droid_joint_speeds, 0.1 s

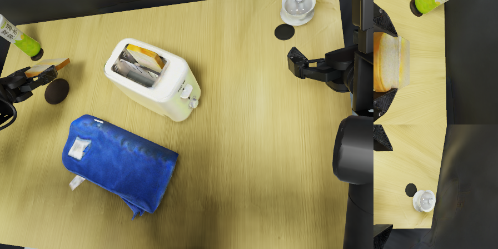R joints 4 -19 -20 -138 -2 77 36, 476 -331 214, 77 21 -60, 25 -97 -2, 108. L joints -76 83 -112 -109 90 -1 27, 504 416 138, 79 3 -61, 1 -100 -3, 82. Camera 147 -209 712, 29 26 -92, 8 -96 -25

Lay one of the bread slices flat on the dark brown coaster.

[0.00, 0.00, 0.00, 0.00, 0.00, 0.00, 0.00, 0.00, 0.15, -0.07, -0.08, 0.19, -0.02, -0.24, -0.04, 0.27]
